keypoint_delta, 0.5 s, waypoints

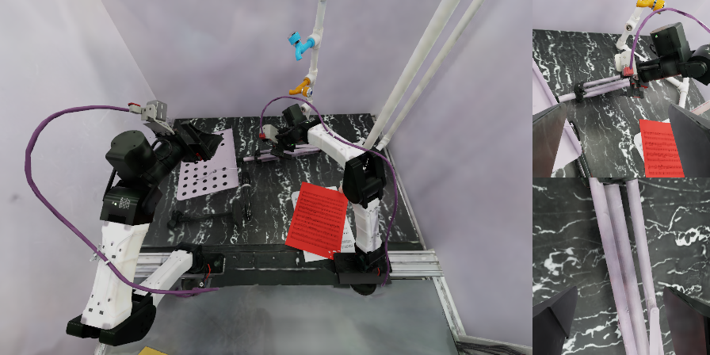R 45 733 575, -55 79 28, 6 -29 95, 76. L -176 433 383, 41 11 91, 85 -41 -33, 86. Camera 853, -2 86 51, 100 2 0

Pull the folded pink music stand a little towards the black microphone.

R486507522519508476489512476
